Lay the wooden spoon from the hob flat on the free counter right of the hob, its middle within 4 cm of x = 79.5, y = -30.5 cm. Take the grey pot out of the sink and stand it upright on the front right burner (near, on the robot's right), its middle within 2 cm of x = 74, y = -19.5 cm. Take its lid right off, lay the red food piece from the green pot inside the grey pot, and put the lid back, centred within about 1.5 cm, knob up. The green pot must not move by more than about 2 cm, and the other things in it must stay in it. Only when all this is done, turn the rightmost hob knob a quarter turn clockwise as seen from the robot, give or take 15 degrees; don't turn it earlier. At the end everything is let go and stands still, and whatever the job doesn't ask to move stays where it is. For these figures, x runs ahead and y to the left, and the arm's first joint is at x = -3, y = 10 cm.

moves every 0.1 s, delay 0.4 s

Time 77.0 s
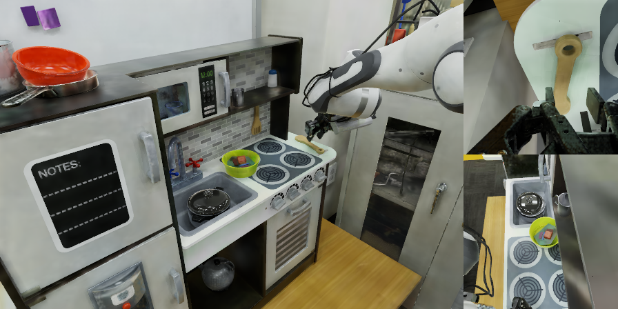C529 R566616491479588542410500456040e596525353

R444501436498498496500
R447503439498499496500
R449502442499498495500
R450500444499498495500
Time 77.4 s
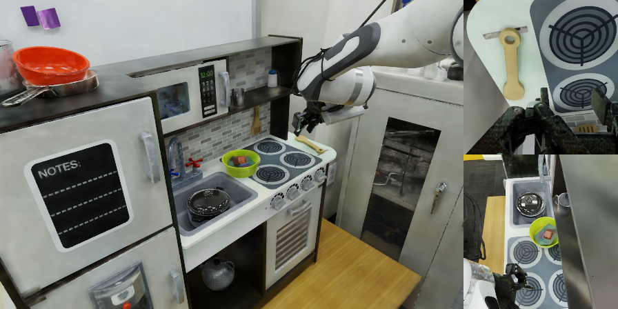C529 R548608476476590538414498450050e591511345

R450499445499498495500
R450498446499498495500
R449498447500497495500
R449498447500497495500
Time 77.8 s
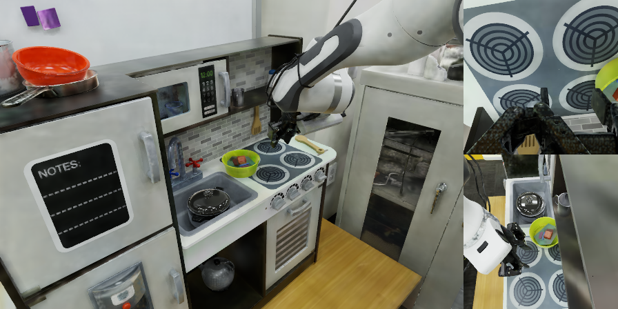C529 R527609458476591533416497446050e583505337

R449499447500497495500
R449499448500497495500
R452499451499498495500
R456499455499498495500
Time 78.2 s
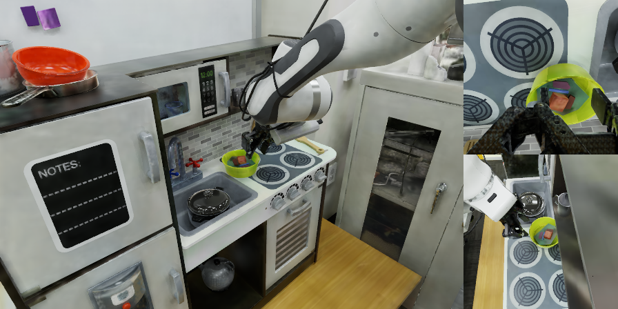C529 R507609442476592530419497441050e576502330

R466498466500499496500
R474498476501499496500
R485498488502500496500
R493498497502501496500
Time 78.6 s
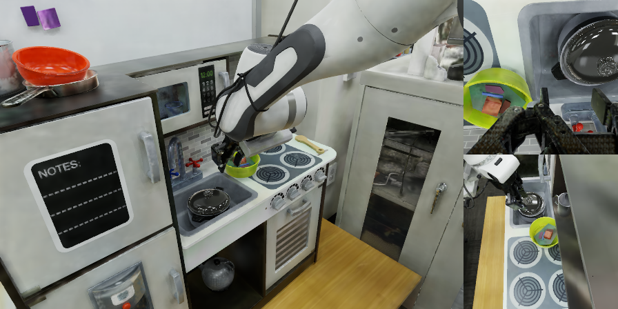C529 R488609425476593526422497437050e569501324

R499498503502502497500
R502498506502502497500
R503498507502502497500
R503498507502502497500
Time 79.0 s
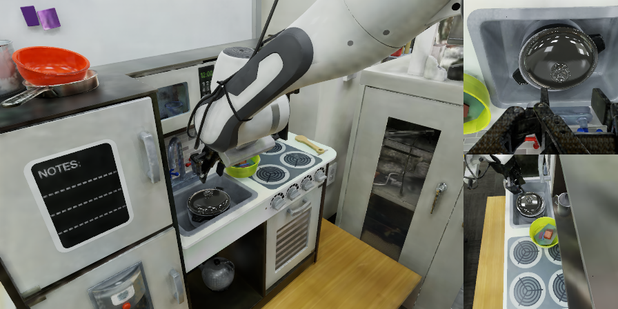C529 R480609416476594524424497435050e566500321

R502498506502502497500
R502498506502502497500
R501498506502502497500
R501498506502502497500
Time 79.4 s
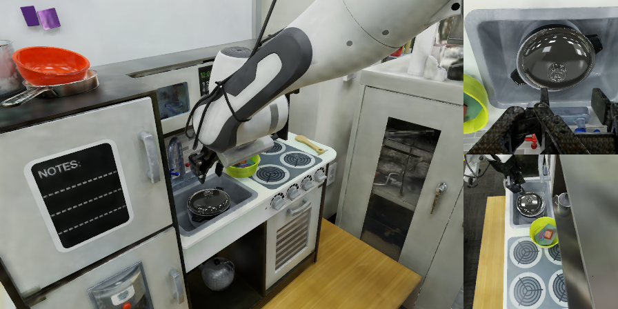C529 R480609416476594524424497436050e566500320

R501499506502502497500
R502499506502502497500
R502499506502502497500
R502499506502502497500
R501499506503502497500
R501499506503502497500
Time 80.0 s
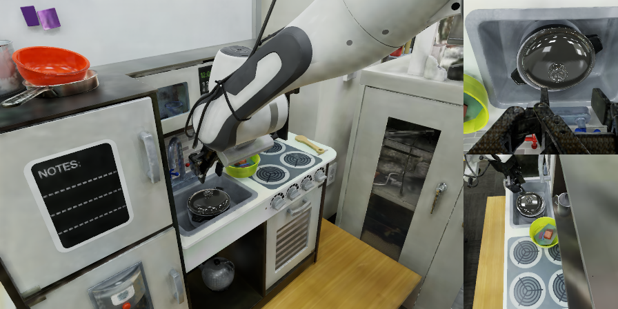C529 R480609416476594524424497436050e566500320

R501499506503502497500
R501499506502502498500
R501499506502502498500
R501499506502502498500
R501499505502501498500
R500500505
R500500504
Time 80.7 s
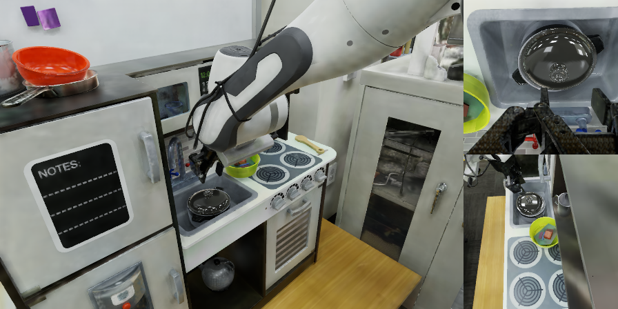C529 R480609417477594524423498436050e566500320

R500500504
R500500504
R500500504
R500500504
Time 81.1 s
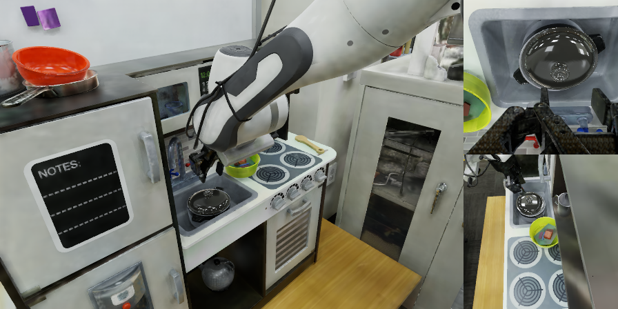C529 R481609417477594525423498436050e566500320

R499500503
R499501503
R499501502
R499502502
R500502502
R500502502
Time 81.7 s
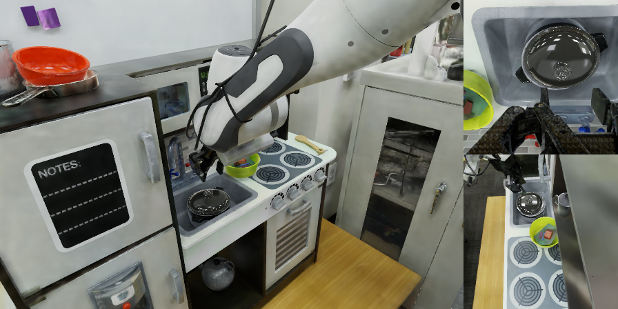C529 R481608417478594526423500436050e566500320

R499506503
R498509503
R496519505
R494528508
R491537511
R488542514
R487540515
R487535515
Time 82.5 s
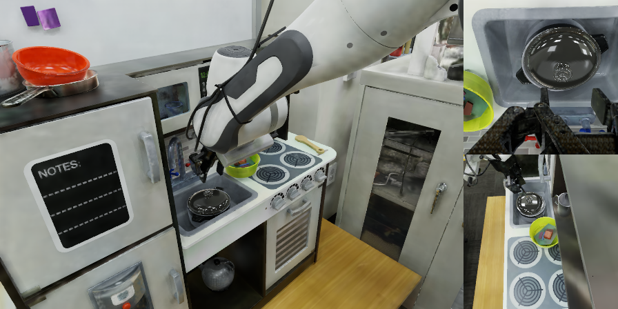C529 R481610417479594525423500436050e565502321

R489525513
R491516511
R493508509500501503500
R495504507500501503500
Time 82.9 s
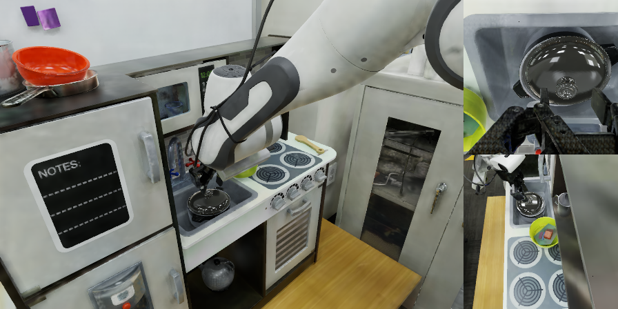C529 R480621419481595525423502436050e562508323

R496502506500501503500
R496503505
R497504504
R497504504
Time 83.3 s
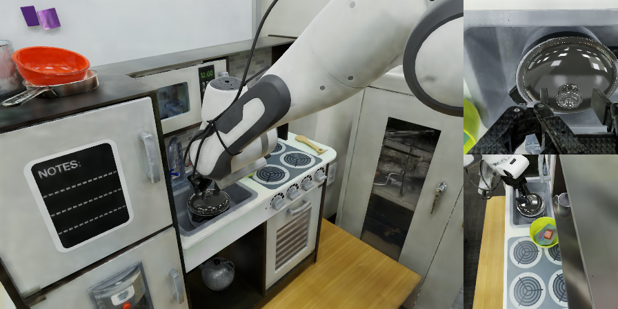C529 R478624420481595526423502436050e560511325

R497504504
R497504504
R497504504
R497504504
R497504504
R497504503
R497503502
R497502500
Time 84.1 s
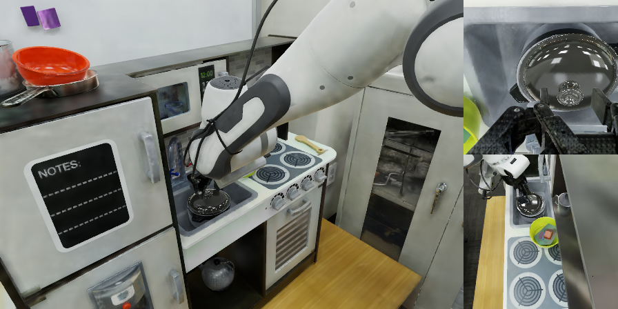C529 R478624421481595526423502436050e560512325

R498500499
R498499498
R498498498
R499498498
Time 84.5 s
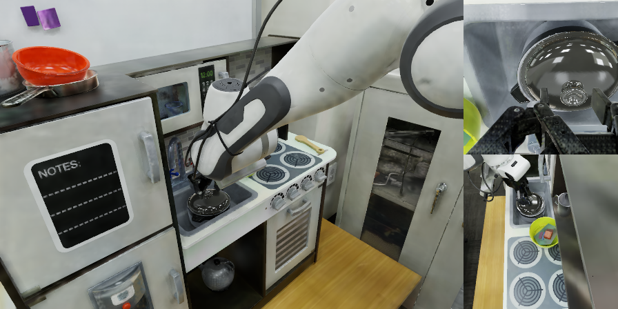C529 R478625422479594526423501437050e560513326

R499498498
R499499498
R499499498
R499499498
R499499498
R500499498
R500499498
R500499498500499500460
R500499498500499500460
R500499498500499500460
R500499498500499500467
R502501497499499500471
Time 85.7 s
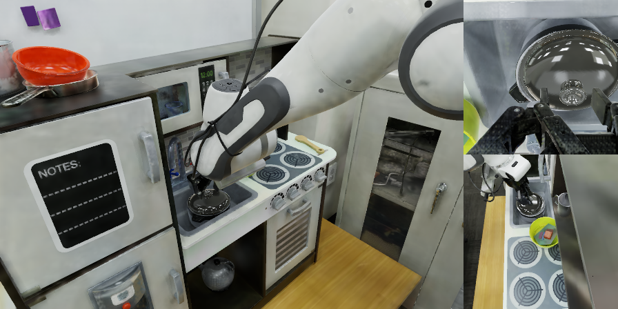C529 R477625422479594526422500437048e560513326

R502500498499499500471
R502500498500499499471
R502500498
R502500498
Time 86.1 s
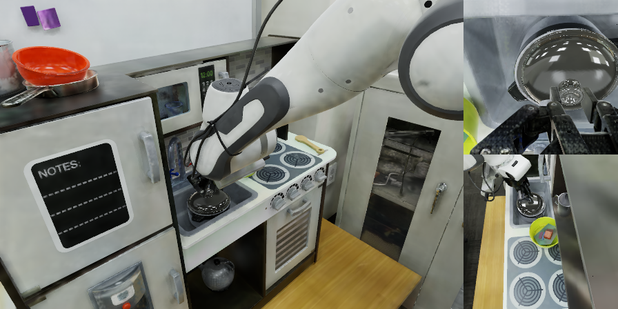C529 R477625422478594527422500437028e560513326

R502500498
R502500498
R503495497
R504490496
R508476494
R513462492
R527447491
R542438490
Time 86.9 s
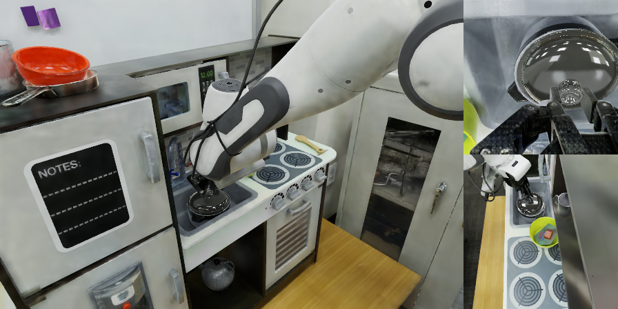C529 R477625422478594526423500437028e560512326

R561443496
R575451501
R585468511
R588481519
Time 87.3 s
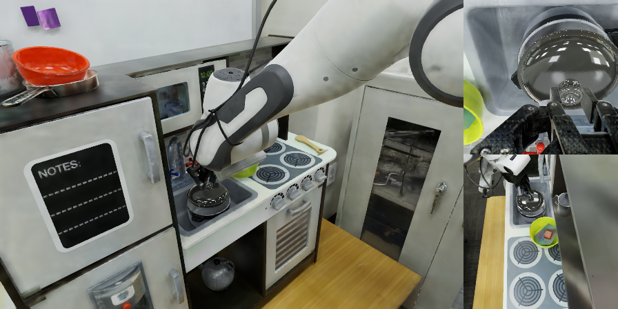C529 R479615423478593528423501436028e564507325

R586492525
R581498528
R566507525
R554513523
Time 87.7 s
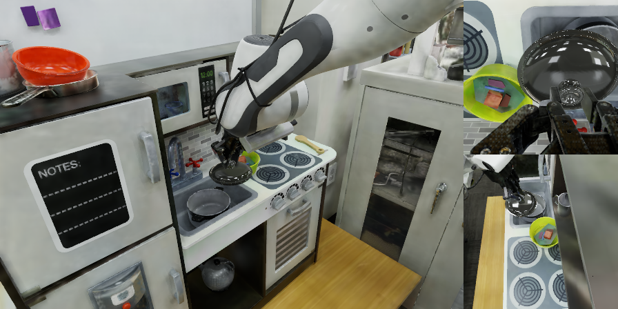C529 R500603429479594528423502436028e574497323

R534522516
R518531512
R505536509
R498537508
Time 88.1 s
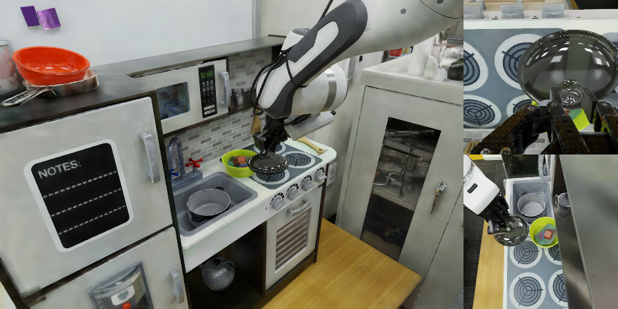C529 R524605439480594526423502436028e582494327

R495530508
R495521509
R496511510
R497505509
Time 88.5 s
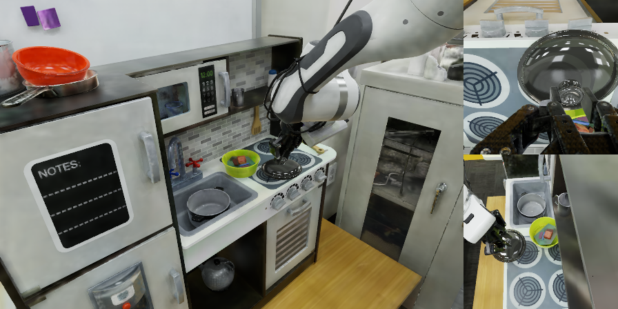C529 R530615441480595526423501436028e583497331

R497500507
R497500505
R497500504
R497500504
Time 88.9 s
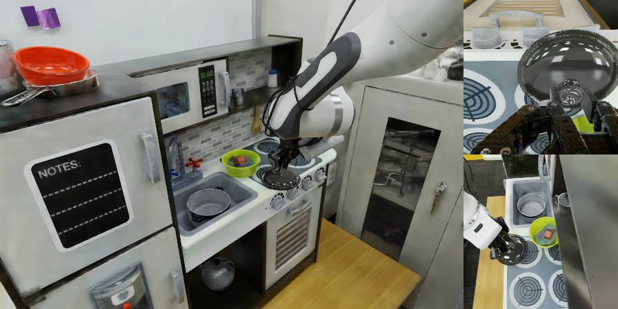C529 R530621442480595526423501436028e582501334

R497500504
R498500504
R499500503
R499500502
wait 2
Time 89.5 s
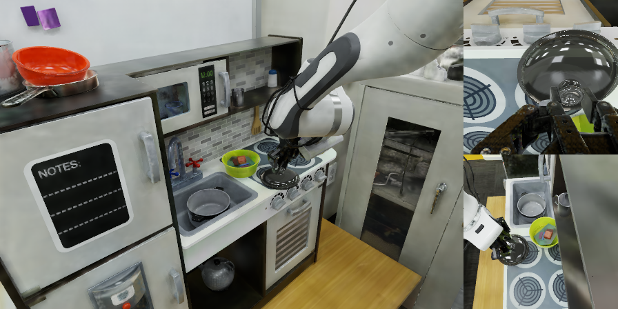C529 R529621443479594526423501436028e582502335

hold
hold
R500500500500500500521
R500500500500500500522
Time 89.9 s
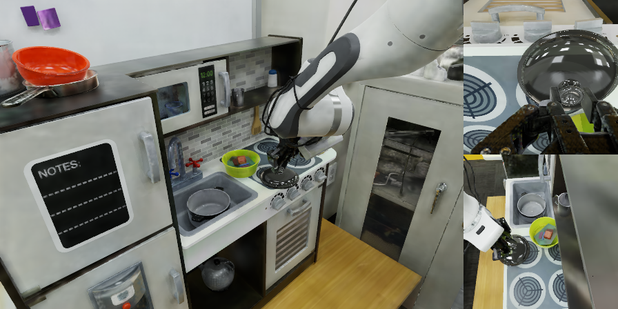C529 R529621444479594526423501436028e582502335

R500500500500500500522
R500500500500500500514
hold
hold
hold
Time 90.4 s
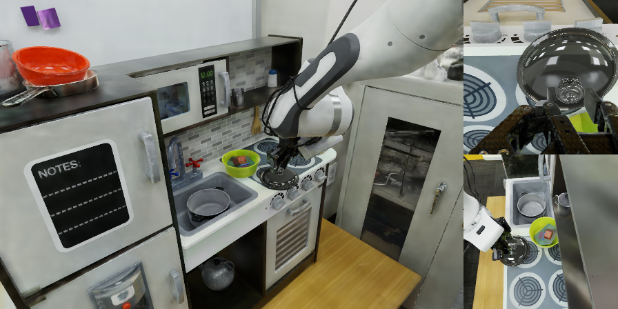C529 R529621444479594526423501436047e582502335

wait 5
R502495498
R503489497
R500480491500501500500
R497470485500502500500
R481467474500506500500
R468468463499509500500
R450480451499513499486
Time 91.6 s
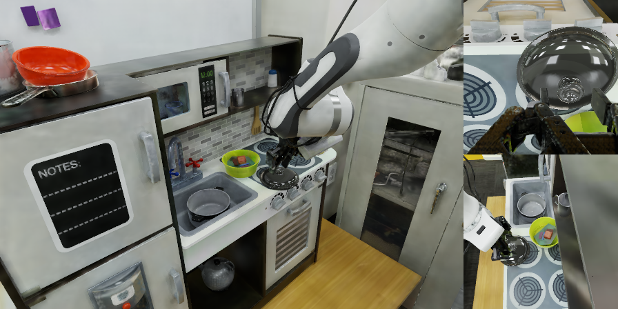C529 R529621444479594527423501436050e582501334

R440491446499515499486
R441505449500516498487
R447515457501515497500
R463522471502513497500
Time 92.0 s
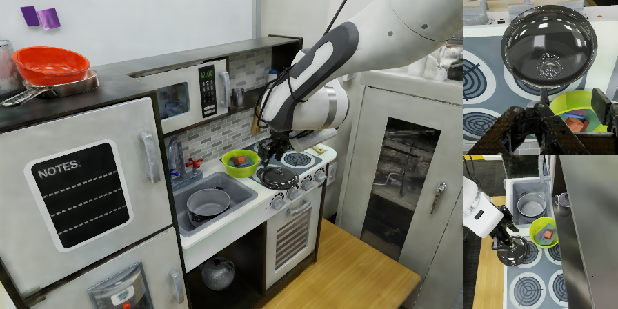C529 R518613440477593529419499441049e578499329

R475527484503512497500
R488522497503509497500
R496515505503506497500
R502506508503504497500
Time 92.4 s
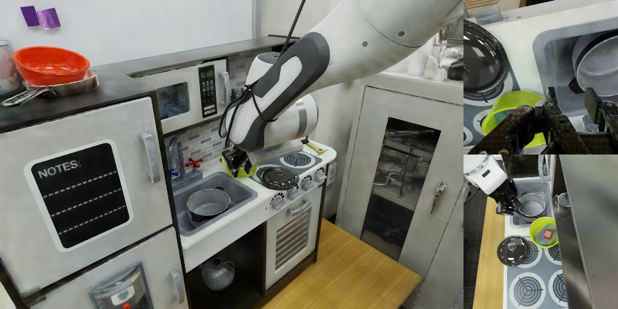C529 R497615424480593530412496453036e568500322

R504500508503503497500
R505497506503503497500
R504496504503502497500
R504497503502502497500
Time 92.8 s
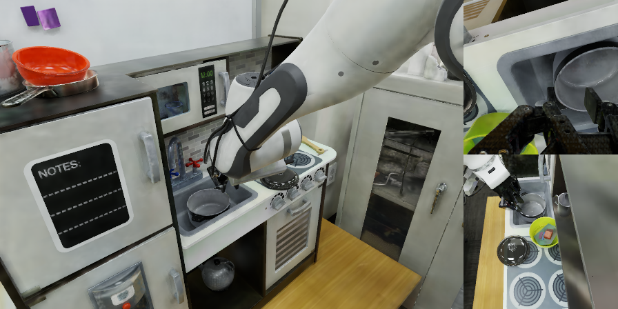C529 R492622422482593531409497458036e562504319

R504498502502502497500
R504498502502502497500
R505498502502502497500
R505498502502502497500
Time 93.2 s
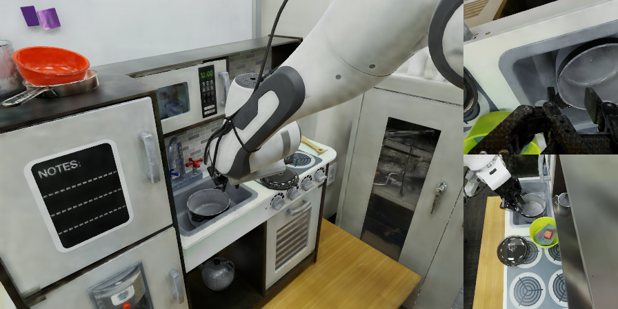C529 R492621423483593532409497459036e562504320

R505498502502502497500
R505498502502502497500
R505498502502502497500
R504499501501502498500
R503500499
R502501499
R503501499
R503501499
R503501499
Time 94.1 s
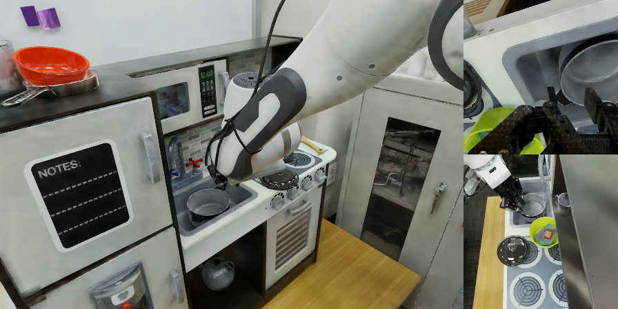C529 R493620424484593534408499460036e561504319

R503501499
R502501499
R502501498
R502501498
R501501498
R501501498
R501501498
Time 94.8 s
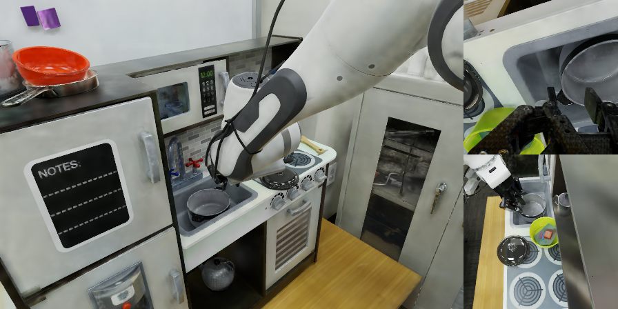C529 R493620424485593534408500460036e561505319

R501504500
R500507501
R498517505
R496524508
R493532513
R491537517
R490534518
R489530518
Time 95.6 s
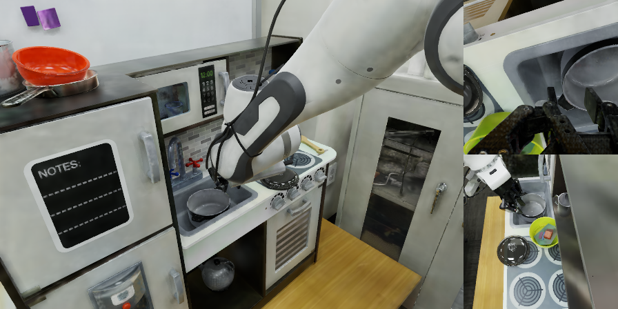C529 R494624423486593533408501460036e560507320

R490520514501500503500
R490512511500500503500
R492504507500500504500
R493500505500500504500
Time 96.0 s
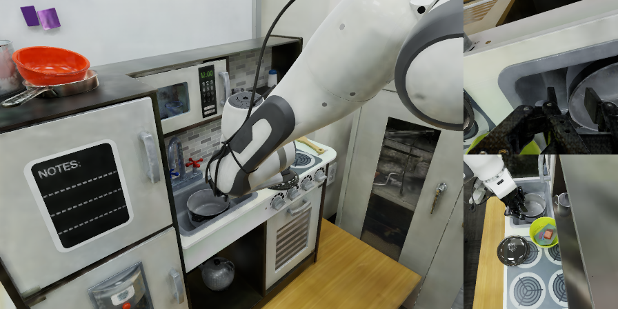C529 R493634426488593534408503460036e557513323

R494499504499500504500
R495499503499500503500
R495499503499500503500
R496499503499500503500
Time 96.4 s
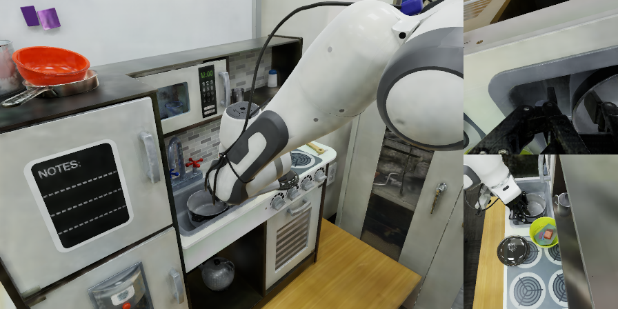C529 R492637428488593534409503460036e556517325

R496500502499500503500
R497500502499500503500
R497500502499500503500
R497500502499500503500
R497500502499500503500
R496500502499500503500
R497500502
R497499502
R497499501
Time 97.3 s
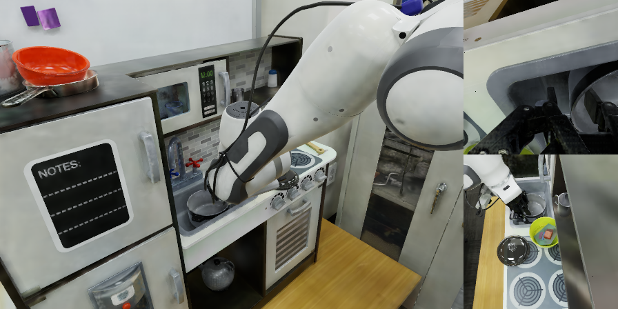C529 R492637428488593534408503460036e556517325

R497499501
R497500501
R498500501
R498500501
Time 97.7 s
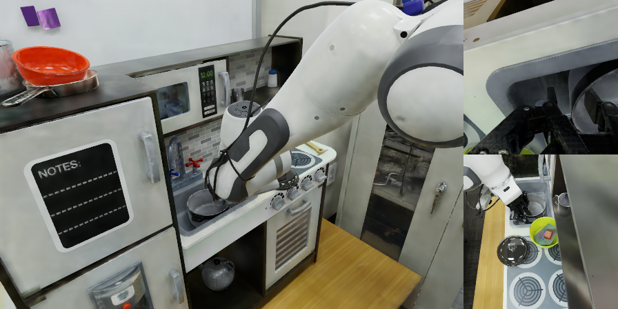C529 R491637429487593534408501460036e557518326

R498500501
R498500501
R498500501
R498500500
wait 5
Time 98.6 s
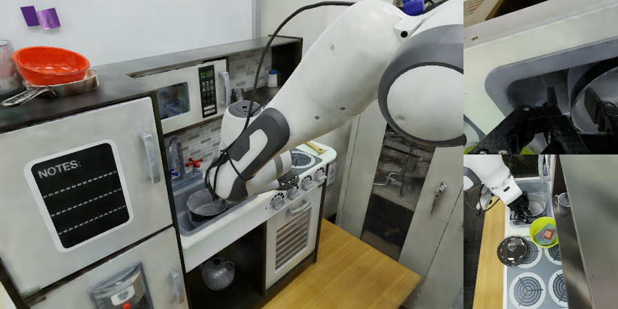C529 R491637429486593534408501460036e557518326

hold
R499500500500500500464
R500500500500500500464
R500500500500500500465
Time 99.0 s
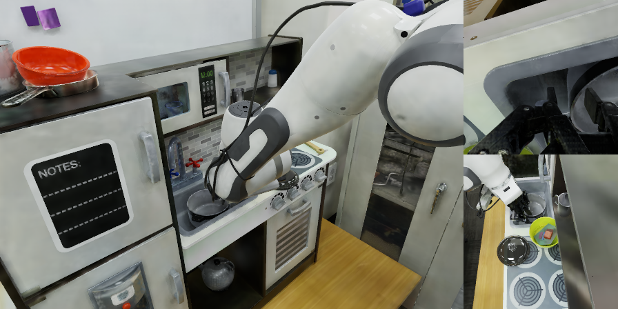C529 R491637429485593534408500460036e557518326

R500500500500500500481
R500500500500500500493
R500500500500500500493
R500500500500500500493
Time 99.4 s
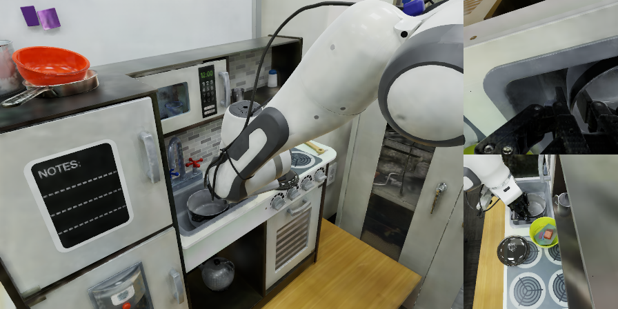C529 R491637429485593534408500460007e557518326

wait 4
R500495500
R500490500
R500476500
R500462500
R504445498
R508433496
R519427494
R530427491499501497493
